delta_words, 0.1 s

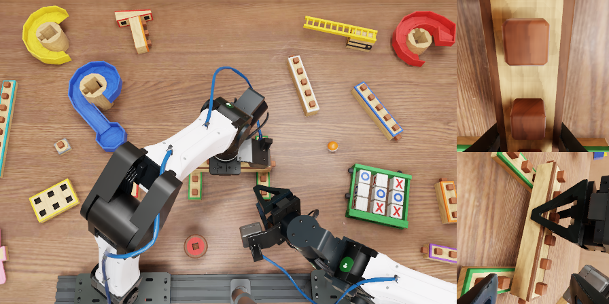R 82 813 159, -55 49 67, -18 -86 48, 51. L 4 863 251, -2 100 -2, 1 -2 -100, 31. Camera 910, 2 95 31, 100 -2 0

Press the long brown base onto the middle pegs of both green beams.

R right 0 tipaway 0 close 1 L left 2 down 1 tipaway 0 close 31
